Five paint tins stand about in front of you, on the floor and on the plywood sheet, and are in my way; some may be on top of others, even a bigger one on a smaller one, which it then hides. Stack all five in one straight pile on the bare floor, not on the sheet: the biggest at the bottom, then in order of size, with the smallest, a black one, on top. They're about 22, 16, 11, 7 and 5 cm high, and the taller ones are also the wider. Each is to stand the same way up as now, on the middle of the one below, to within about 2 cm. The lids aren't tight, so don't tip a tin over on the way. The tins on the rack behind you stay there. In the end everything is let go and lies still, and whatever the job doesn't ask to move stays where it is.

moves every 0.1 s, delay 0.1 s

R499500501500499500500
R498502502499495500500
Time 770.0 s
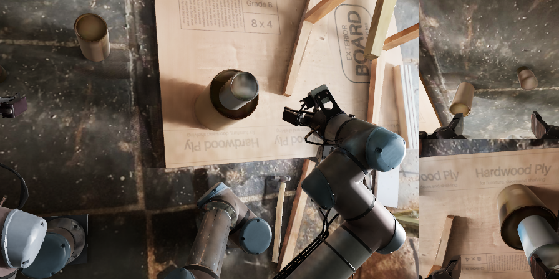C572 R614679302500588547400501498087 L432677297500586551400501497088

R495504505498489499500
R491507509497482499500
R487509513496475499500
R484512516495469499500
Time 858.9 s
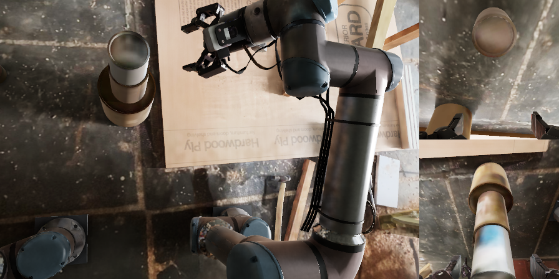C572 R527658325436577499503501400087 L402733347557581514476500597088

L435574475499495501500
L448559478499496501500
L464541484500497501500
L479524490
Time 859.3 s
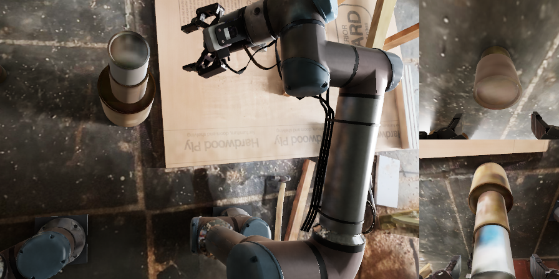C572 R527658325436577499503501400087 L387750342556581516473500596088

L489512494
L494506497
L497503498
L498502499
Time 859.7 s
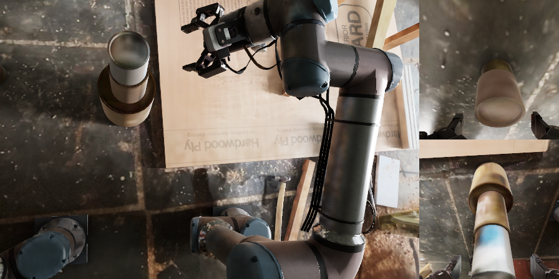C572 R527658325436577499503501400087 L384754341555582517471500596088

hold
hold
hold
hold
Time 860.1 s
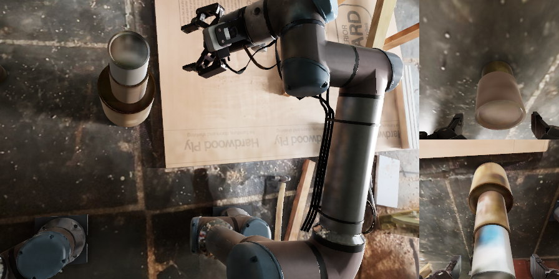C572 R527659325436577499503501400087 L383755340555582517471500596088

hold
L501503502
L501507505
L503511506
L504514508
L506515508
L508517506
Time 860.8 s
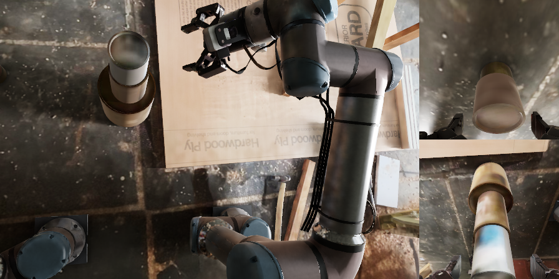C572 R527659325436577499503500400087 L384757342555582517471500596088

L510517505
L511517504
L512517504
L512517504
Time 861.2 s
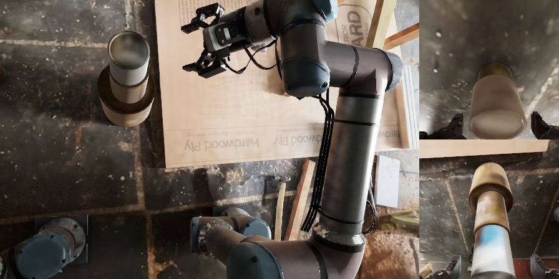C572 R527659325436577499503500400087 L385760343555582517471500596088

L512516504
L512516504
L511514503
L510513503
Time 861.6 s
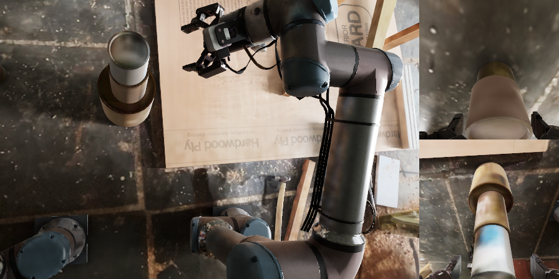C572 R527659325436577499503500400087 L388765344555582517471500596088

L508510502500500499460
L506508502500500499460
L504505501500500499460
L503503501
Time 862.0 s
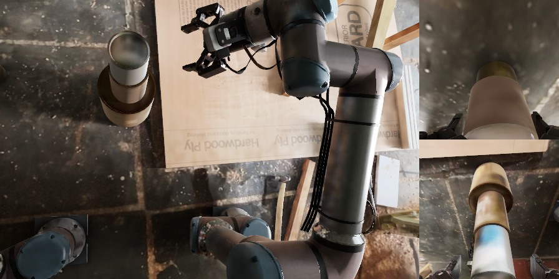C572 R527659325436577499503500400087 L390767344555582517471500596084

L502501501500500500460
L502501500499500500460
L502500500499500500460
L502499500
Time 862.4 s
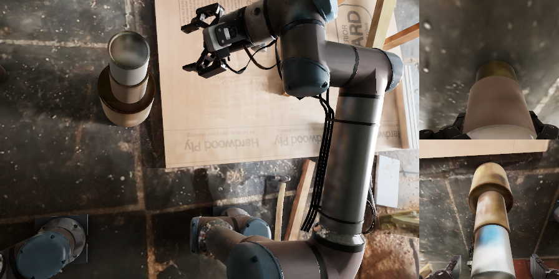C572 R527659325436577499503500400087 L390767344556581517471500596080

L501492500
L501485500
L501476500
L501468501
L500472501
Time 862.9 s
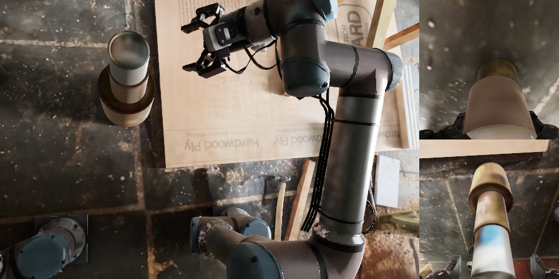C572 R527659325436577499503500400087 L390765344556581516471501596080

L500479501
L500486501
L500491501
L500494501
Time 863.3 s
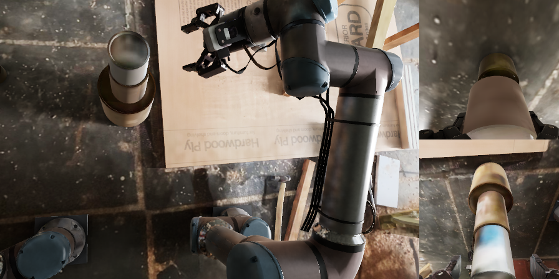C572 R527659325436577499503500400087 L391760344556581516471501596080

L500496501
L500498501
L501499501
hold
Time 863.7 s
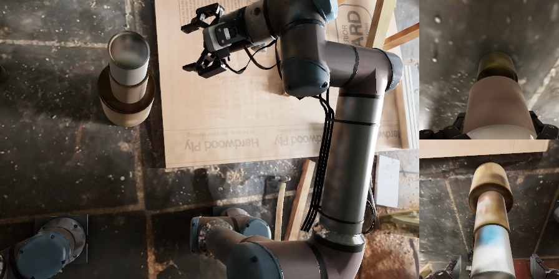C572 R527659325436577499503500400087 L390759344556582516471501596080

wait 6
L504495499
L508488498
L518469496
L528451495
L536436494
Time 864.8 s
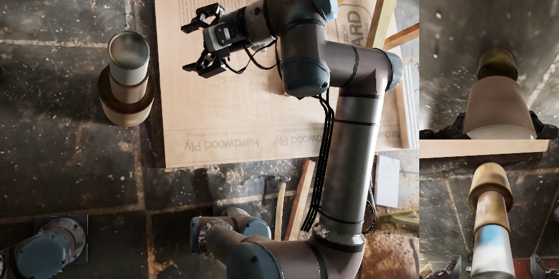C572 R527659325436577499503500400087 L393756344556581516471500596080

L542426493
L546420492
L536437493
L537436492
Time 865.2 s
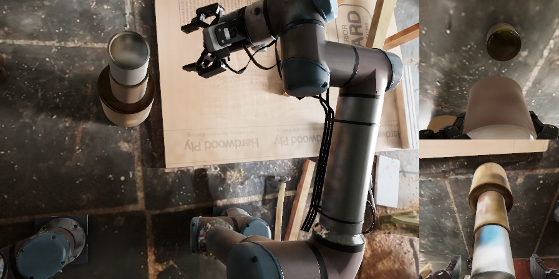C572 R527659325436577499503500400087 L402740343556581516471501596080

L538433493
L542426493
L545420493
L535437494
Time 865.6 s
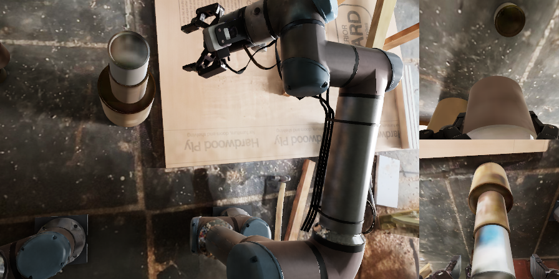C572 R527659325436577499503500400087 L411724341556581516471501596080

L536435493
L538433493
L543427492
L548422492
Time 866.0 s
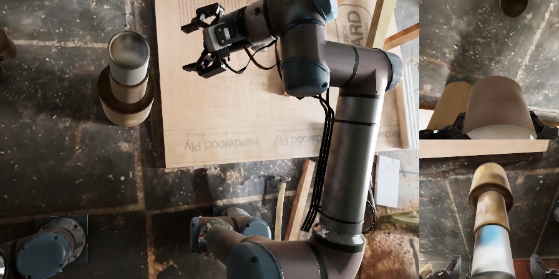C572 R527659325436577499503500400087 L420708339556581516471501596080

L538439493
L541438492
L544438492
L551433491
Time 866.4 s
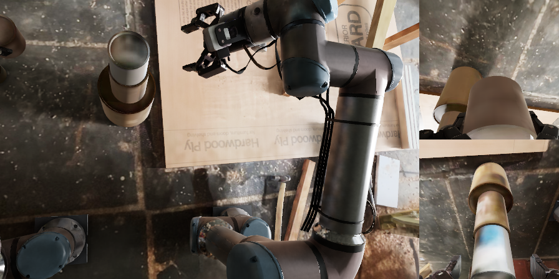C572 R527659325436577499503500400087 L431692338556581516471501596080

L558430490
L546445491
L549445491
L553446490
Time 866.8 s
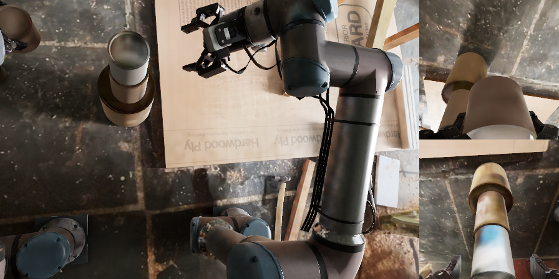C572 R527659325436577499503500400087 L443677336556581516471501596080

L560442489
L567440488
L553453490
L556453489
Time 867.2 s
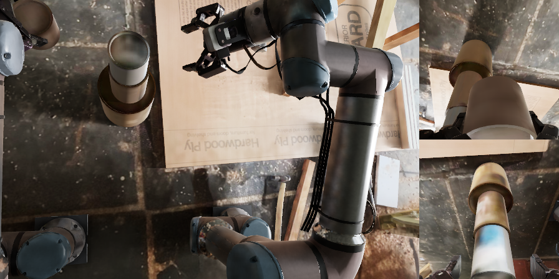C572 R527659325436577499503500400087 L457664334556582516471501596080

L560454489
L567451488
L572449487
L574449487
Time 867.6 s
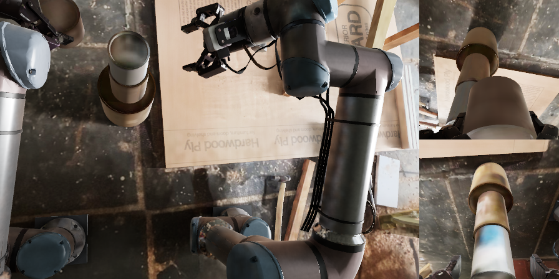C572 R527659325436577499503500400087 L471653331556582516471501596080

L563456488
L551464490
L534476493
L520485496
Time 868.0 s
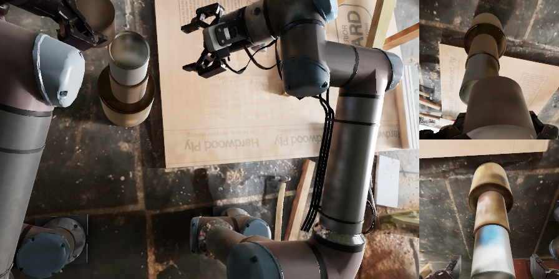C572 R527659325436577499503500400087 L487642328556581516471501596080

L511493498
L505497500
L502498500
hold
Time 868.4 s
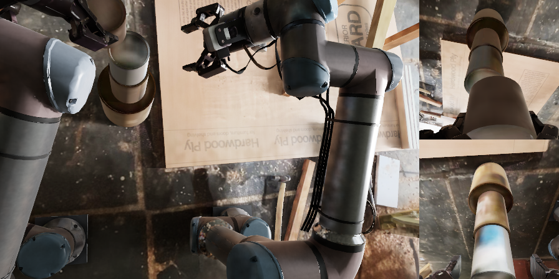C572 R527659325436577499503500400087 L491640327556581516471501596080

hold
hold
hold
hold
